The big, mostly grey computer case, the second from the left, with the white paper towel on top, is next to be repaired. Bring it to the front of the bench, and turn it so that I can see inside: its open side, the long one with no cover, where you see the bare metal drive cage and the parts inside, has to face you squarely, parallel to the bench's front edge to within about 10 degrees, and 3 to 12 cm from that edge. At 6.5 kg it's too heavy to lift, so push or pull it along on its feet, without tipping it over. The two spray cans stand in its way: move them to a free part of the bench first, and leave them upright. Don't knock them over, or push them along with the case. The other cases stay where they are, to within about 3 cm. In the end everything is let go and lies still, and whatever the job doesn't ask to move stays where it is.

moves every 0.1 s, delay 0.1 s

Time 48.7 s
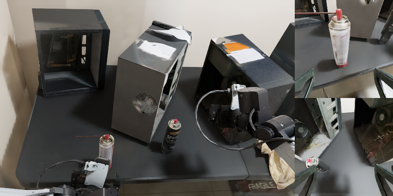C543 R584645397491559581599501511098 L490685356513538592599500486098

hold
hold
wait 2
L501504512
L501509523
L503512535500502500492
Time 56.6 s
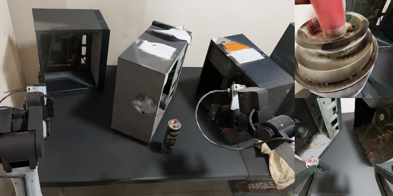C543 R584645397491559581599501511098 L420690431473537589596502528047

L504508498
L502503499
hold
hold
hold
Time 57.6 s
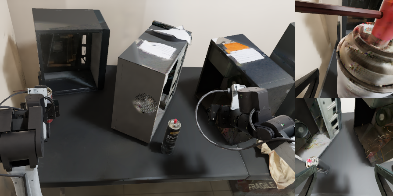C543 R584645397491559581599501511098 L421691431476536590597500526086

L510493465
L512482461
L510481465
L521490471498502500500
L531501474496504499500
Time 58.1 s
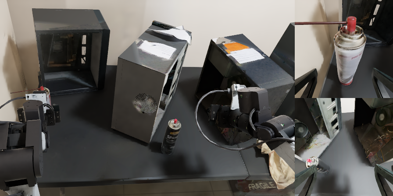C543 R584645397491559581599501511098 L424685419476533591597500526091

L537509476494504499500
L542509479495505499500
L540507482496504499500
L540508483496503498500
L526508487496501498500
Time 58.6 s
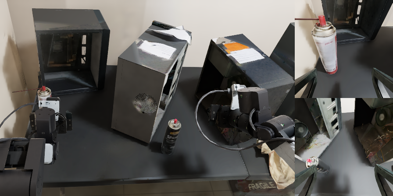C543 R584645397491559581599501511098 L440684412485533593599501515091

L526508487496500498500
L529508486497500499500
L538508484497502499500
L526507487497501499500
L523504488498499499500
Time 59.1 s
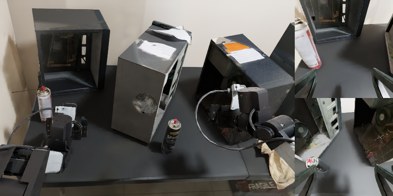C543 R584645397491559581599501511098 L456685408493533594600501507091

L527505487498500499500
L537506485498502499500
L524505488
L522503488499499500500
L525502487499499500500
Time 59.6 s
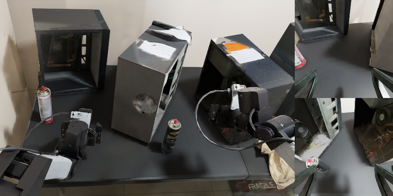C543 R584645397491559581599501511098 L469686405500533595600501500091

L536503485500501500500
L523503489
L520503490499499500500
L523506489498499500500
L534508487498501501500
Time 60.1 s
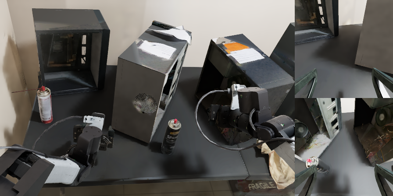C543 R584645397491559581599501511098 L482684401506530595600500494091

L525507491
L523503493499499500500
L527498494501499499500
L537497492501501499500
L527499494
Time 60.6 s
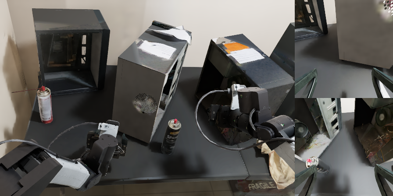C543 R584645397491559581599501511098 L496687396512531594599501487091

L524499495500499500505
L527499494501500500505
L537500492501502500500
L527500494
L526499494500500500500
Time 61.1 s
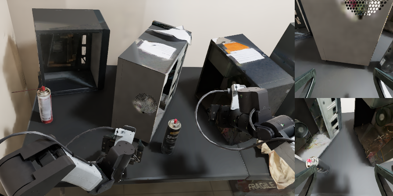C543 R584645397491559581599501511098 L510687392520529594598501479095

L529499493500500500500
L539501491500502501500
L527503493
L525503493500500502500
L528501492500500501500
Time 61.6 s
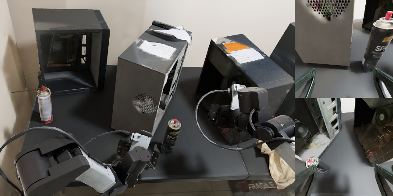C543 R584645397491559581599501511098 L524686389526528593596501473095

L536501491501502501500
L528502492
L520503494500500502500
L517503495
L519502495500500502500
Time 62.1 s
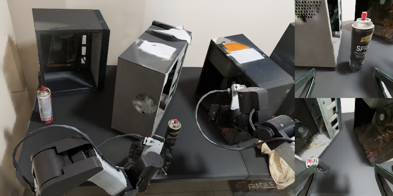C543 R584645397491559581599501511098 L535686386531526592595500468095

L517503495
L512505496499499503500
L510504496499499503500
L508505496499499503500
L508506496499499503500
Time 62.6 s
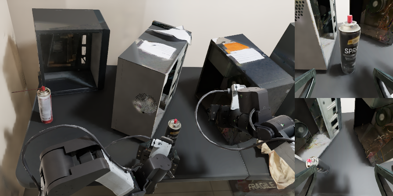C543 R584645397491559581599501511098 L542685384533524591594500466095

L508506496499499503500
L509505497499499503500
L506504497499498503500
L503504498499498503500
L500506498499498504500
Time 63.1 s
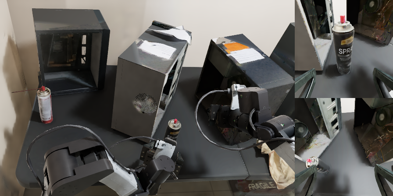C543 R584645397491559581599501511098 L545685384535524591593499464095

L499507498498498504500
L499507498498498504500
L499507498498498504500
L499506498498498503500
L499506499499498503500
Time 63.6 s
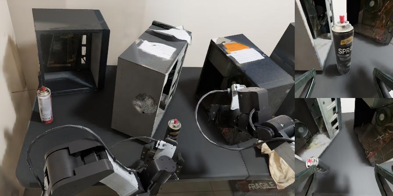C543 R584645397491559581599501511098 L545686383534525591594501465095

L498504500
L499502500
hold
hold
hold
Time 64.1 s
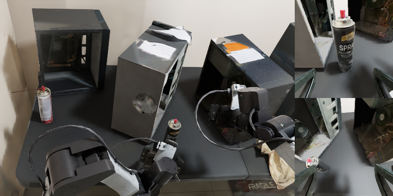C543 R584645397491559581599501511098 L544687383531526591594503467095

L501498500
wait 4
L505503511
L509507522
L513511533500501499494
L513512539500501500494
L512509535
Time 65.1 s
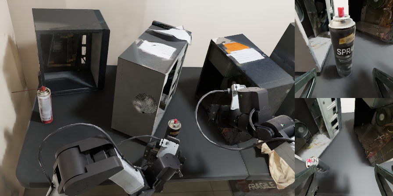C543 R584645397491559581599501511098 L548689390530526592595502468092

L513504529500504500494
L511502523500504501494
L510502521500504501500
L507504518500503502500
L505507514499503503500
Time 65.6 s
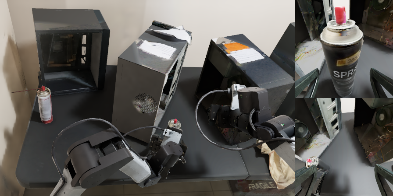C543 R584645397491559581599501511098 L552690401531525592595499468085

L503508509499503503500
L502507508499503503500
L502507509499502503500
L502507510499502503500
L502507511499502504500
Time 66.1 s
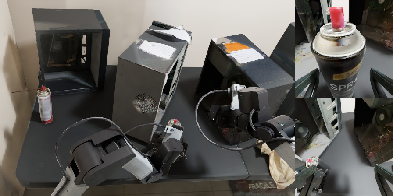C543 R584645397491559581599501511098 L554690404532525592595499467085

L501507510499502504500
L501508508499502504500
L500508505499502504500
L499509503499502504460
L499508503499502504460
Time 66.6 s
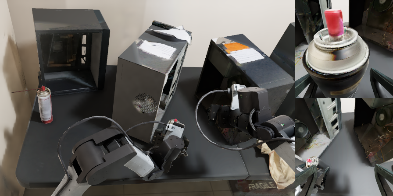C543 R584645397491559581599501511098 L555690406532524592595499467075

L499507503499502503478
L499507502499502503493
L499507502499502503493
L498507502499501503493
L498507501
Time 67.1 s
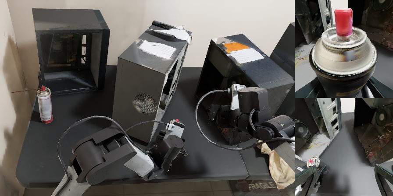C543 R584645397491559581599501511098 L555690407533524591594500466051

L498507501
L498507500
L498507500
L497507500
L498507500
L498507499
L498507499
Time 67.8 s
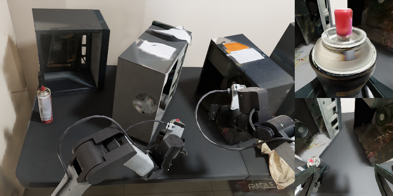C543 R584645397491559580599501511098 L555690407533524591594501466051

L498507499
L498507499
L497498499
L496490499
L488482490
L480475480
L470475469
L468475464501498499490
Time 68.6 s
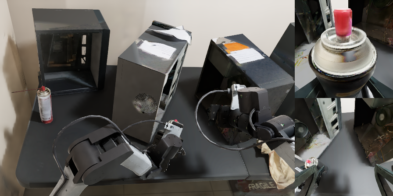C543 R584645397491559580599501511098 L551690405532528590594503466051

L473475468503497496490
L471474474504496495490
L466474479504494493490
L462473482505493493490
L458473490505492493490
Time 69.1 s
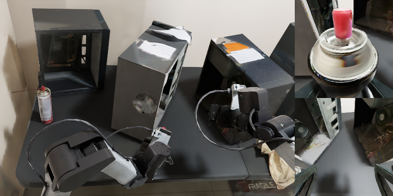C543 R584646397491559580599501511098 L538690394530532590594506467051

L456473497506491493490
L452473502506490493490
L465473503506491493490
L466473504506492493490
L464472504507492493490
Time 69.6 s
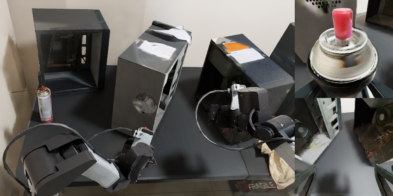C543 R584646397491559580599501511098 L523690393522533592596506474051

L455472505507491493490
L467472504507493493490
L470472503507494493490
L469472503508494493490
L459472504508493492490
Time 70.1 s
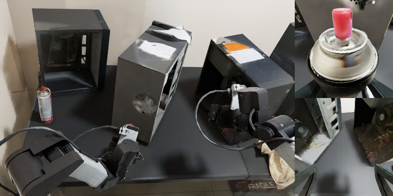C543 R584646397491559580599501511098 L508690395513534593598507483051

L470472503508494493490
L472472503508495493490
L471471503509496493490
L462471504509494493490
L472471504509495493490
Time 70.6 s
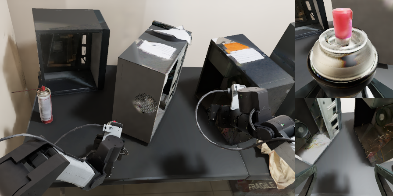C543 R584646397491559580599501511098 L493690397505534594599507492051

L475472504510496493490
L473471504510497493490
L462471505511495493490
L472471504510496494490
L476471504511497495490
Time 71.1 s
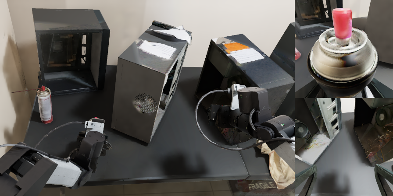C543 R584646397491559580599501511098 L477690398496535594600506502051

L474471505511497495490
L464471506511495495490
L474471505511496496490
L476471504511497496490
L474471505512498497490
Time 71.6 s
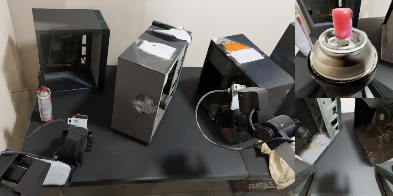C543 R584646397491559580599501511098 L463690400489536593599506510051

L464471506512496497490
L475471505512497497490
L477471505512498498490
L474470506512498499490
L464470508512496499490
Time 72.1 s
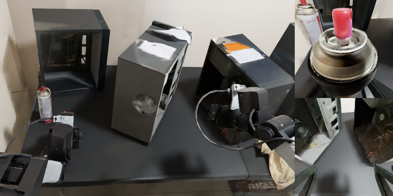C543 R584646397491559580599501511098 L450690401483536592599504516051

L475470507512497500490
L476470509512498500490
L472470511512497501490
L462470512512495501490
L472471510511496502490
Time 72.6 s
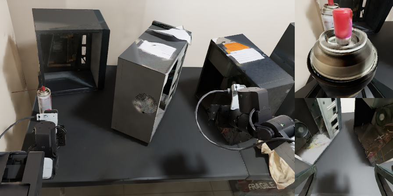C543 R584646397491559580599501511098 L436690402478535591597501523051

L478475509510497502490
L482479508510498503490
L480481508510497503490
L482483506509497503490
L487485504507498502490
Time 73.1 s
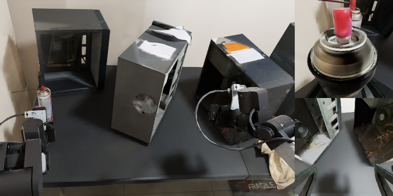C543 R584646397491559580599501511098 L427689404474532591596501527051

L491488503506498502490
L495491502506498502490
L497494502505498502490
L498497501504498501490
L499500499503499501490
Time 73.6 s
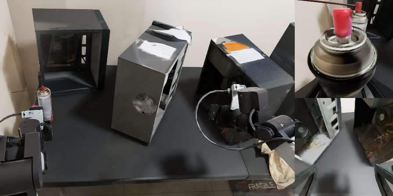C543 R584646397491559580599501511098 L425689406473529592596501528051

L499501498503499501490
L499501497
L500501495
L500501495
L501501495
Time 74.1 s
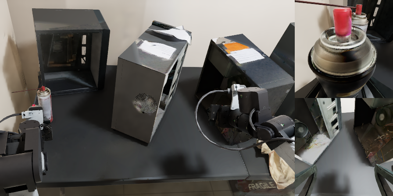C543 R584646397491559580599501511098 L424689407473525593596501528051

L501502495
L500501495
L500501495
L501501495
R495503501502496502500 L500501497500499499540
R490507502504493503500 L500500500500500499540
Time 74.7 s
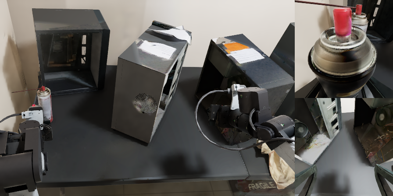C543 R584646397490559581599501511098 L424690407473526593596501528058

R481512504507487505491 L502492493501500500526
R475511506510482508491 L505477487505500501500
R471508509512480509489 L510466476506501502500
R469503510514479510494 L512459470507501502500
R472496508513482509500 L510463476507501502500
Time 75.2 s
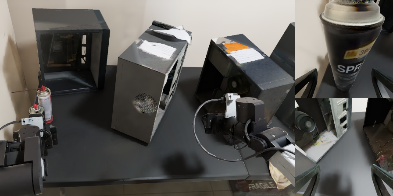C543 R579655397476554580597505525086 L426693399473534590596501529090

R473494507514482509494 L506465477502499500500
R473494507514482509494 L503467476497498498500
R476496506513484509500 L501466477496497497500
R476497505512483508494 L497457481495496497500
R475495505513483509494 L495459482492495495500
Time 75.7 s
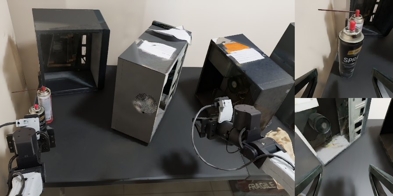C543 R571659400457544579590509543078 L427681388471535589595501531090

R475496505513483508500 L494459481491494495500
R475498505513483508494 L494455479491494495500
R475497504513482508494 L494456477491493495500
R477496504513483508500 L493456477491493495500
R476495503514483509494 L494454476492493495500
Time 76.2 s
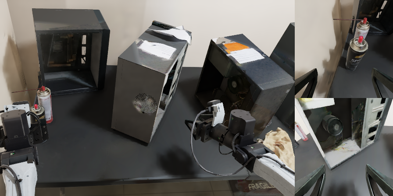C543 R564664402441533574580512559069 L423667382467550580593501538090

R476495502514482509494 L494453475492493495500
R477495502514483509500 L495454476493494496500
R475496502516481510494 L499467483496496498500
R473496501517479511494 L502480489
R473497501518478511491 L504488494
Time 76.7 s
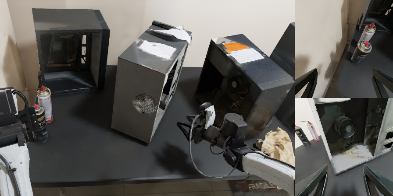C543 R556670404426522563567513573059 L420655375464563569589501545090

R475492499518480511494 L502483498505500502500
R479486497518482510500 L500478501508500503500
R486482495515487508500 L499475503509500504500
R489484495513489507493 L500475504509500504500
R490488496511490506493 L499479504508500504500
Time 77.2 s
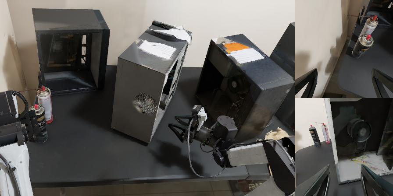C543 R548674406414508550550508586051 L421656373465565567589501545090

R490494498508491506500 L499487504506500502500
R491495499507491505500 L499494503503500501500
R491492499507492505500 L500498503
R490491500508492505500
R492491500507493505500
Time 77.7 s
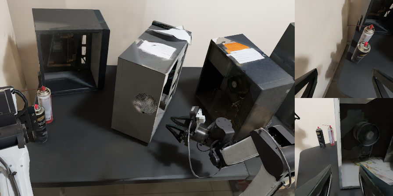C543 R545675405409502542542505590046 L420651373463560571589501545090

R494492500505494504500
R496491499504496503500
R497490499504497502500
R497493500503498501500
R498494500
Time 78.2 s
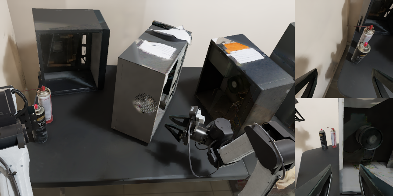C543 R544674405408497539539502592046 L420651373463560571589501545090

R498496500
R499498500
hold
hold
hold
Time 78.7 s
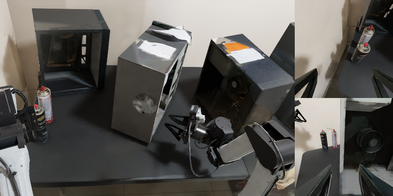C543 R544673405407496537537500593046 L420651373463560571589501545090

hold
R487501503498500501500
R475501505496500501500
R464501508495500502494
R464503511495502501494
R473506514495504500500
R480507515495505499500
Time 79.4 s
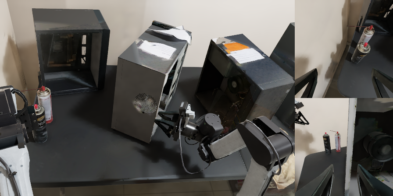C543 R532671407406494533533502594041 L420651373463560571589501546090

R483507514496505499500
R484508512496504499500
R486509510496504498500
R490509509496504498500
R491507508497503498500
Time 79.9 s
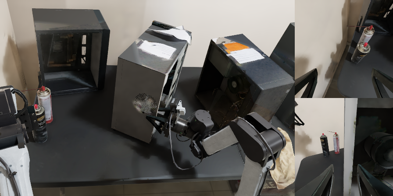C543 R526672410406494534534503594041 L420651373463560571589501545090

R492507508497503498500
R491508507497503498500
R491508506497503498500
R493509505497502498500
R496508505497502498500
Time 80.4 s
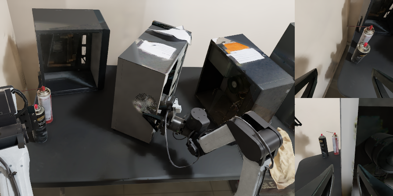C543 R522671412406494535535504594041 L420651373463560571589501545090

R498508504498503498500
R499507504498503499460
R499507503498502499460
R499507503498502499481
R501507505499503498500
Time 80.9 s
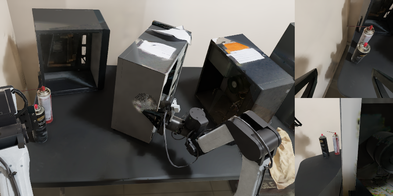C543 R521672412406495535534506594004 L420651373463560571589501545090

R501507505500503498500
R501507505500503498500
R501506505500503498497
R501507505500503498497
R501507505500503498497
R501507505500503498497
R501506505500503498497
R501506505500503498497
R501507505500503498497
R501507505500503498497
R499506502500504498497
R498506500500505498497
R496506495500506499497
R494506490500507499497
R492505484500508499498
R490505478500507498498
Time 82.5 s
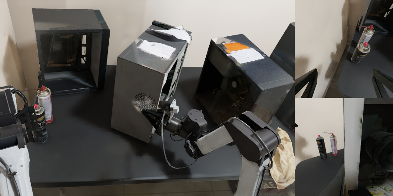C543 R521672412409494540540506592003 L420651373463560571589501545090

R488505472500507498498
R486505467501506498497
R485505463501506498497
R486505463501506498497
R486505465501507498497
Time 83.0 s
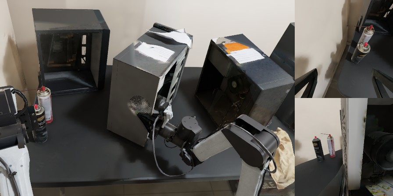C543 R516672407414493550550507586004 L420651373463560571589501545090

R487504467501508498497
R487505468501509498497
R487505469501510498497
R487505471501511497497
R488505473501512497497
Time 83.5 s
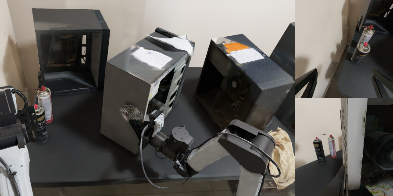C543 R509672398419493558558507581004 L420651373463560571589501545090

R487505476501513497497
R486505479501514497497
R485505482501515497497
R485506484501516497497
R486506485501516497497
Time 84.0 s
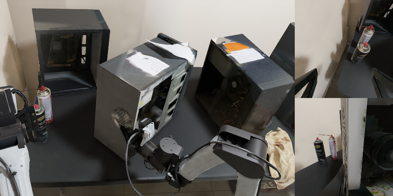C543 R501672390426492567566507575004 L420651373463560571589501545090

R487506486501517497497
R493506490501514497497
R495505492501514497497
R497506494501513497497
R497505495501514497497
